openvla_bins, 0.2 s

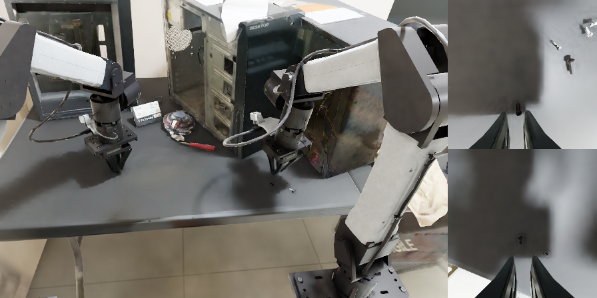R 127 46 756, -13 73 67, 83 -29 48, 16. L -266 42 776, -8 79 60, 73 -37 58, 16. Camera 553, 7 -79 -62

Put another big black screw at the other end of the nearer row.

128 128 128 128 128 128 40 128 131 130 128 128 128 42
